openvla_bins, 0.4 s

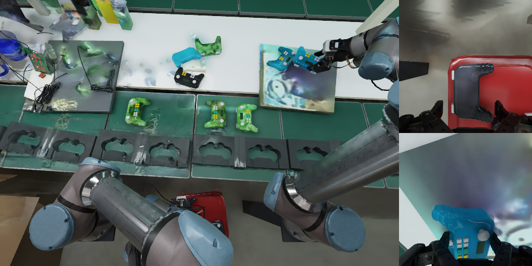R 513 -323 791, -31 -6 95, -52 85 -12, 72. L -72 422 901, 0 35 94, 100 -8 3, 88. Camera 757, 0 -33 -94

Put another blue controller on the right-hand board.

146 140 124 126 132 135 93 128 128 128 128 128 128 254
